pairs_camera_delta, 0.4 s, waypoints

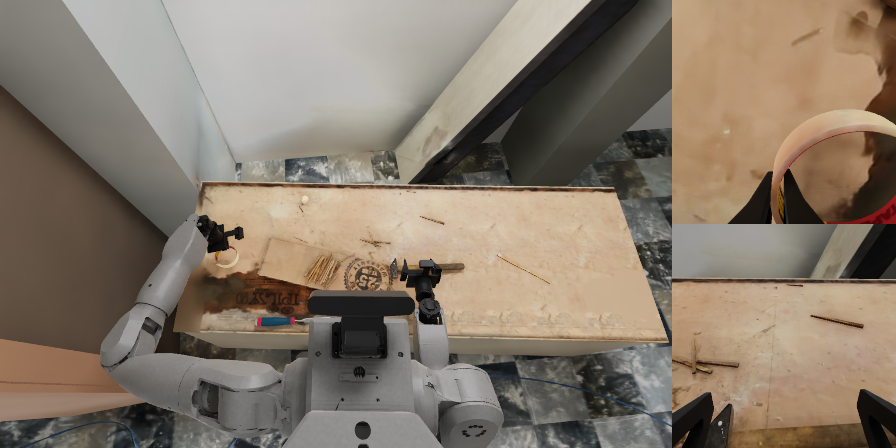R 295 137 1294, 1 -68 74, 100 1 -1, 89. L -429 88 1399, 14 40 90, 18 89 -43, 7. Camera 1378, -1 -43 -90

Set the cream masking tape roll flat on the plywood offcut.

R: position x=-1 y=-2 z=-1 | L: position x=+163 y=-6 z=+2 rotation rx=-0.1 ry=+0.9 rz=+0.7 grip=-7
